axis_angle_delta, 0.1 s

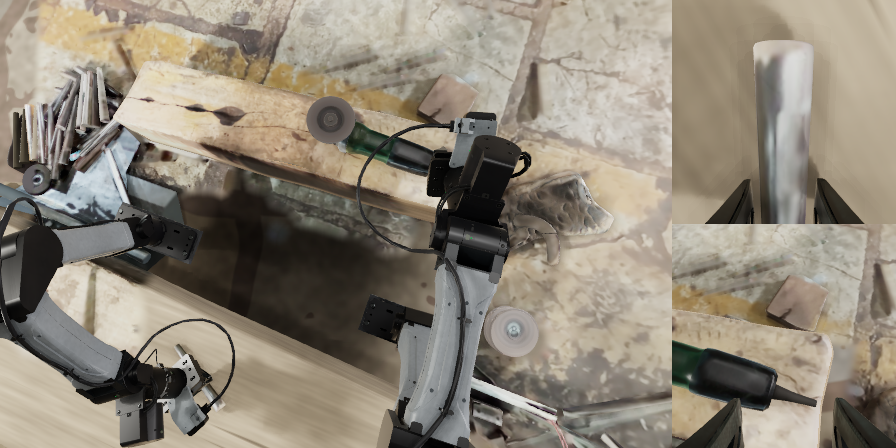R 322 -263 209, 67 18 -72, 26 -96 0, 45. L -269 75 12, -16 -30 -94, -88 47 0, 31. Camera 93 -202 872, 7 14 -99, 34 -93 -10

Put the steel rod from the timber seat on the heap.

right position: 0.0 0.0 0.0; rotation: -0.76 0.24 -0.60 0.1; gripper: 4.4
left position: 0.2 0.1 -0.7; rotation: 0.81 -0.51 0.30 1.7; gripper: 3.5
